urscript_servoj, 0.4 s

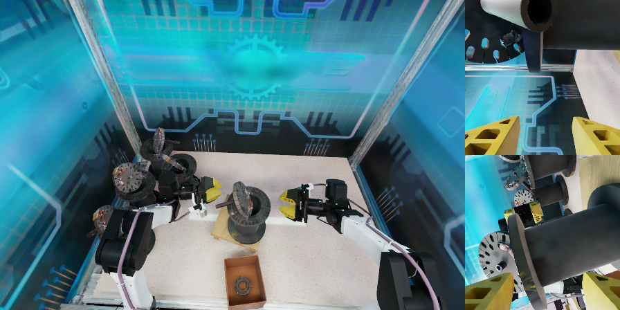R joints 4 93 54 0 -71 67, 352 -123 208, 20 96 -20, -27 -14 -95, 48. L joints -4 108 54 54 76 90, 394 111 216, 17 -99 -1, -1 1 -100, 41. Camera -59 43 895, 68 3 -73, 5 -100 1
servoj([0.0625, 1.6150, 0.9478, 0.0017, -1.2313, 1.1726]) # right
rq_move(122) # right
servoj([-0.0725, 1.8831, 0.9383, 0.9484, 1.3266, 1.5706]) # left
rq_move(142) # left

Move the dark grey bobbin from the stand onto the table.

servoj([0.0706, 1.6356, 0.7582, 0.7535, -1.2790, 1.4935]) # right
rq_move(117) # right
servoj([-0.1550, 1.9310, 0.8635, 1.0633, 0.4954, 1.5694]) # left
rq_move(128) # left
